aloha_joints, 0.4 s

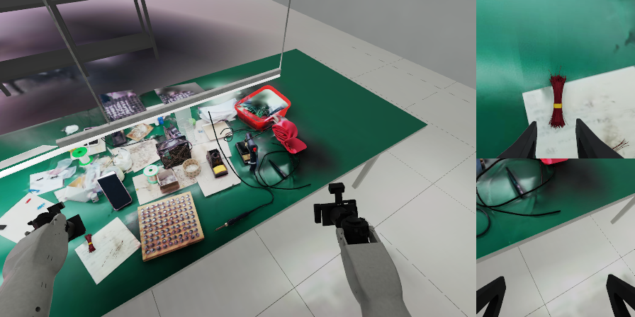R joints 7 -8 1 98 1 -41 1, 586 -271 213, 77 -6 -64, 4 -99 13, 89. L joints 5 32 9 -63 52 51 -22, 528 650 116, 31 23 -92, 58 -81 -1, 33. Torso joints -65. Base. Camera 160 59 950, 66 -1 -75, 0 -100 1
[0.086, 0.559, 0.159, -1.101, 0.903, 0.896, -0.380, 0.37, 0.117, -0.135, 0.013, 1.709, 0.011, -0.714, 0.012, 0.99, -0.065, 0.000, 0.000, 0.000]

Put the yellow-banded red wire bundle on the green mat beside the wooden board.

[0.118, 0.576, 0.069, -0.972, 0.928, 0.811, -0.325, 0.36, 0.117, -0.135, 0.013, 1.709, 0.011, -0.714, 0.012, 0.99, -0.065, 0.000, 0.000, 0.000]
